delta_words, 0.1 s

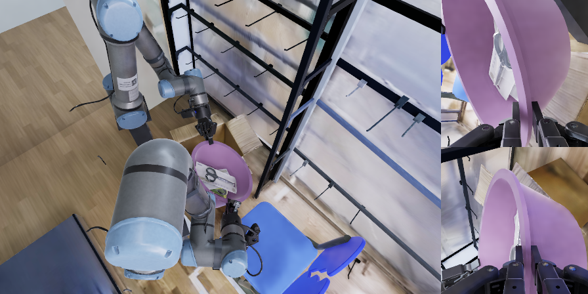R 36 993 323, -1 61 79, -41 72 -56, 10. L -49 1004 611, 22 65 -72, -66 65 38, 14. Camera 1639, 0 86 50, 100 0 0

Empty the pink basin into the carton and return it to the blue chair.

R left 3 up 1 away 15 tipnear 1 ccw 1 tipleft 2 close 10 L left 7 up 2 away 13 tipnear 1 ccw 1 tipleft 2 close 14
